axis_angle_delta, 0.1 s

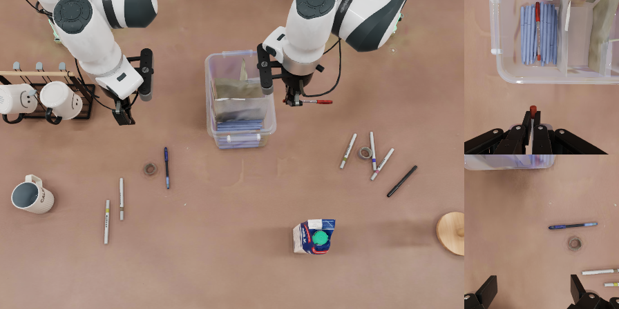R 415 -242 226, 1 2 -100, 100 5 1, 88. L 390 183 219, 0 0 -100, -100 -6 0, 7. Camera 860 38 1059, -35 -1 -94, 1 100 -2

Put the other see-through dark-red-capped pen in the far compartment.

right position: 0.1 -0.3 0.0; rotation: -0.93 -0.23 -0.28 0.8; gripper: 8.8
left position: 0.1 -0.3 -0.2; rotation: -0.01 -0.17 -0.99 0.1; gripper: 0.0
